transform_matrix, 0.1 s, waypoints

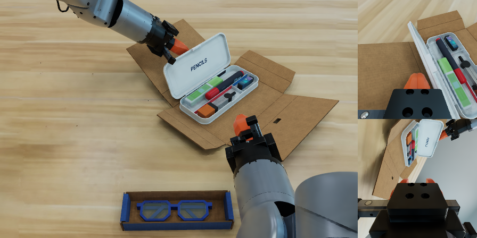R 291 -70 132, 94 0 -33, 30 41 86, 31. L 580 33 80, 34 -66 -67, -89 -46 0, 0. Camera -62 19 521, 69 4 -72, 4 -100 -1
right matrix: -0.134 0.303 0.943 0.291 0.914 0.406 -0.001 -0.070 -0.383 0.862 -0.331 0.132; gripper: 0.031
left matrix: 0.309 -0.887 0.342 0.580 -0.591 -0.461 -0.662 0.033 0.745 0.002 -0.667 0.080; gripper: 0.000

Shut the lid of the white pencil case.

right matrix: -0.130 0.306 0.943 0.291 0.915 0.404 -0.005 -0.071 -0.382 0.862 -0.333 0.132; gripper: 0.033
left matrix: 0.306 -0.889 0.340 0.564 -0.596 -0.457 -0.660 0.016 0.742 -0.001 -0.670 0.087
